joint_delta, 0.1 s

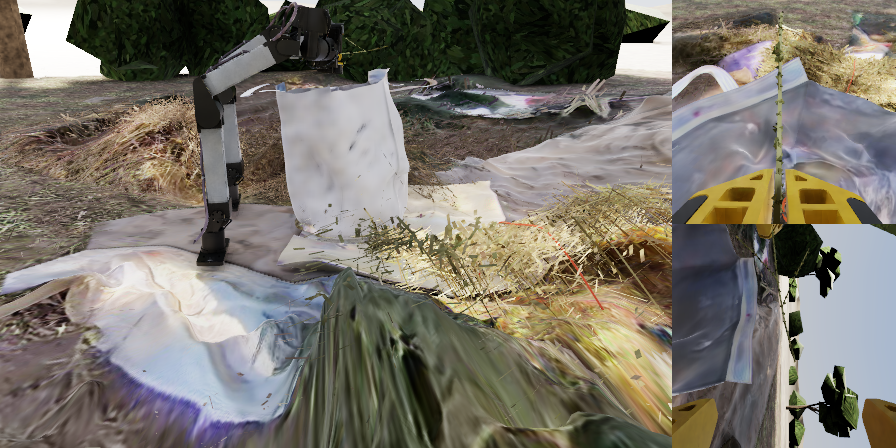R joints -1 87 114 -32 -65 -94, 346 -110 546, 44 90 -4, 3 3 100, 73. L joints -3 85 119 -52 39 11, 359 136 512, 71 -66 -24, -68 -73 1, 4. Camera 210 -1986 628, 7 95 -29, 100 -7 1

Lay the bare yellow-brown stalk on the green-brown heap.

R543496516489516583514 L551461452518520474496
